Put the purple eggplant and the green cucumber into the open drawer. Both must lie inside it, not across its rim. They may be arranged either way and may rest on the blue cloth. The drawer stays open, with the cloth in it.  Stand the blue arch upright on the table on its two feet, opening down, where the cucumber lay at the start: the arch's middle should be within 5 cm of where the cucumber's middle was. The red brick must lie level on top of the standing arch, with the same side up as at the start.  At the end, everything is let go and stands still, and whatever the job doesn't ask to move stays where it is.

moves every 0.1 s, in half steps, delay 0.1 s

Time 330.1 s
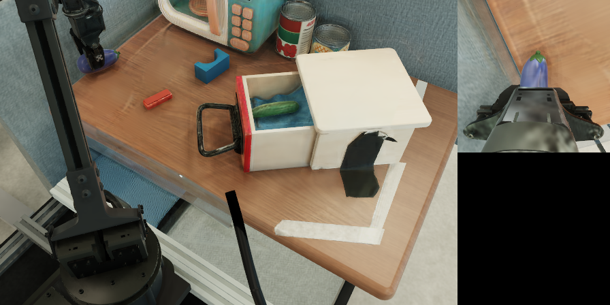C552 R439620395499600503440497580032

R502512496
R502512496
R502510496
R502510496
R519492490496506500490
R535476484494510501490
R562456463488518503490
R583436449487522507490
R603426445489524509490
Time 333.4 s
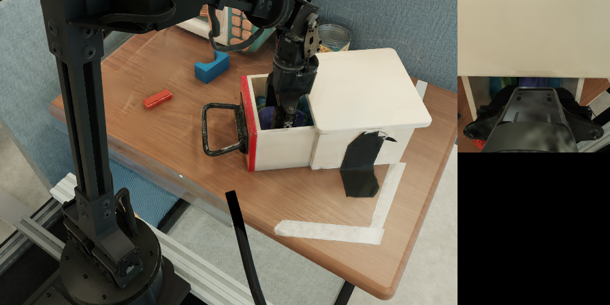C552 R516610353494600499487500599040

R504490502
R502492502
R502494502
R504496502
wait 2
R496478500
R492460503
R481430510502498498500
R467408516502496498500
R452420543505484489509
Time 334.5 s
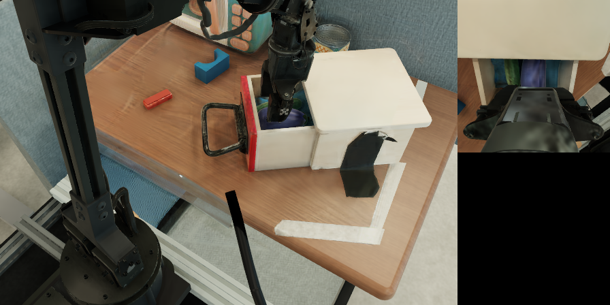C552 R512599354494600499486500599040

R443444567506472485509
R433494588506458483505
R434528600508452481500
R436554599508448483500
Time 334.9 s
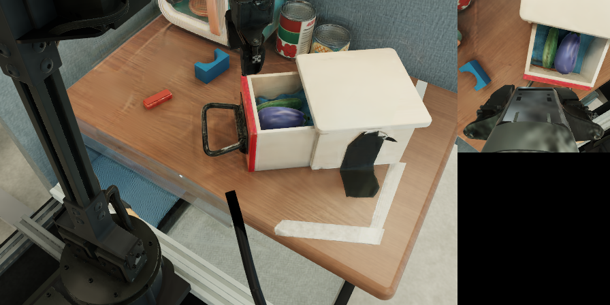C552 R501594370508600506462498592048

R440570595506446483500
R445578584506448485500
R450580574506450485500
R465566548505464489500
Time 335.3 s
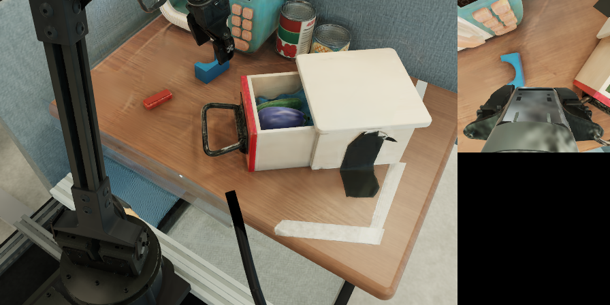C552 R491609387516597518432498573048

R477550529502478496500
R493526513500490498500
R498512504
hold
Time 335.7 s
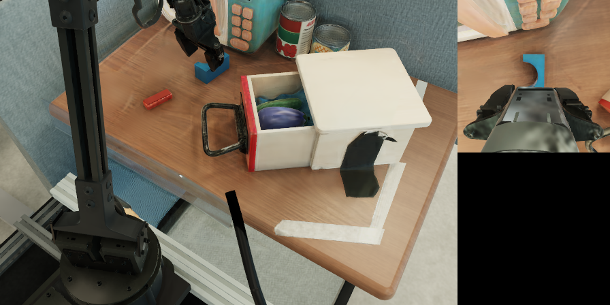C552 R488615390516597521425498566048

hold
R504512500498502500500
R510522499
R510534499
R510544495496504500500
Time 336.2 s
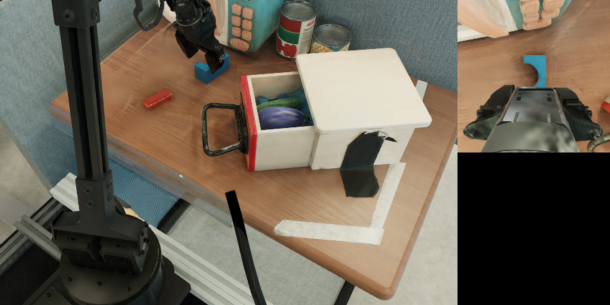C552 R488617391516596522424498565048

R507536493
R504522496
R504512496498502500460
R504510496498502500460
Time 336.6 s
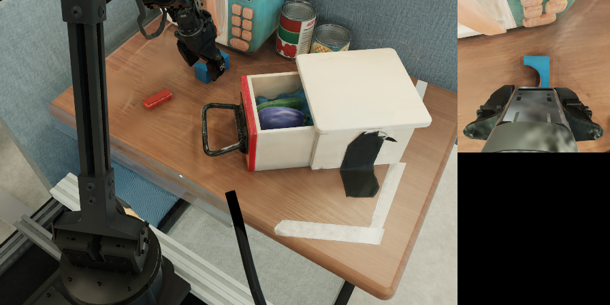C552 R488621391516596521424498565034

R504506496498504500466
R504506496498502500473
R504508496498502500473
R504506496498502500473
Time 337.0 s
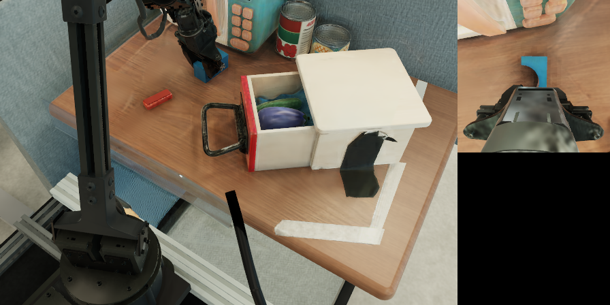C552 R488621391516596521425498566028

R504506496
R502504498
R504504496
R502504496
R500504498
R502502498
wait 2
R498484500499506508490
R494468503498512516490
R485450506495522533490
R473434511497530547490
R464440518498536555490
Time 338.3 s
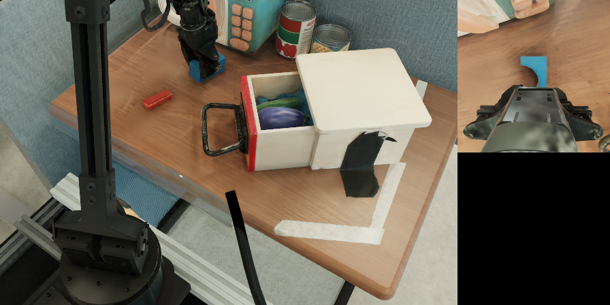C552 R485618390498599512437489577028

R458442525500540558490
R452452525498542561490
R450460523498542561490
R448474522497540561490
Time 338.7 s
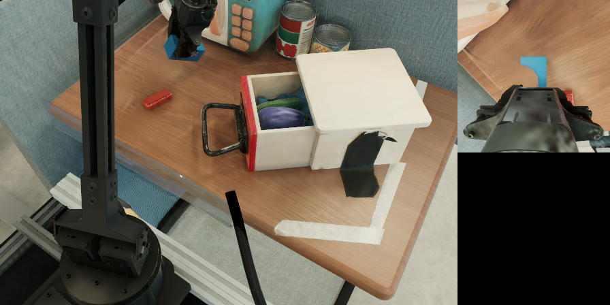C552 R474608395455588517478470593028

R446484518495540561490
R448490518495540561490
R448494520495540561490
R446500518495538561490
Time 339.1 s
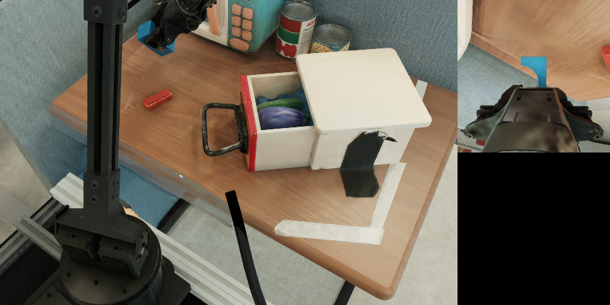C552 R465607399430565530515473595028

R443500514495536561490
R449506512494532557490
R459510510496530553490
R468514505498520538490
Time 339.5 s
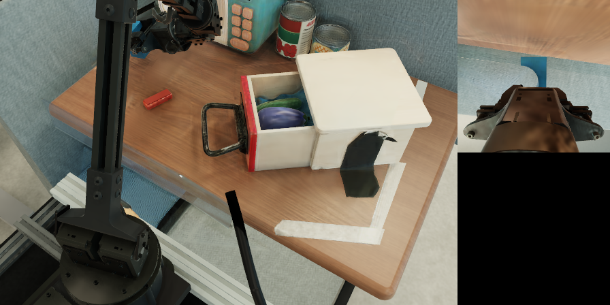C552 R460611402421535550551493586028

R474516501501510524490
R484508504503504512490
R490498505506500503490
R490492505506498501490
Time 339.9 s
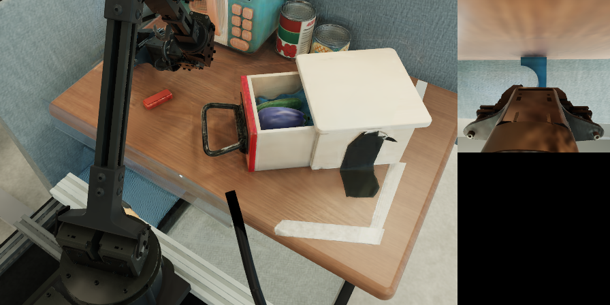C552 R458615401421528554556499583028

R490492505
R492490505504498502522
R492490505504498500522
R490490505506498499517
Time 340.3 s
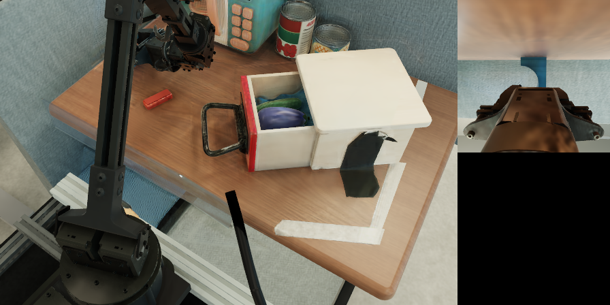C552 R458615401420528554556500583046

R492488505506498501500
R492490503
R496492502
R498494502
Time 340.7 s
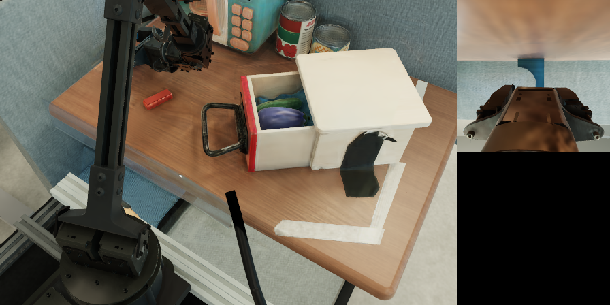C552 R457615401420527553555500583048

R498494502
R500496502
hold
R500482498500498496500
R500466496499496492500
R500444498505488475500
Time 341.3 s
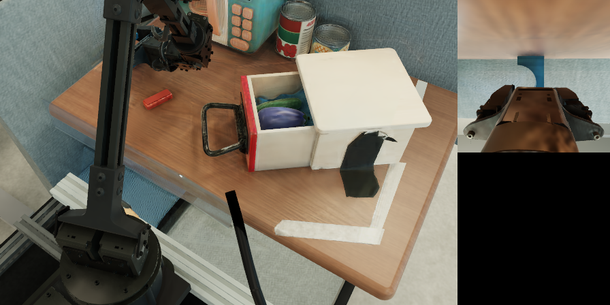C552 R456612401420527553555499584048

R500428502512480459500
R500438504516474444500
R500452504519466436500
R502470504519466434500
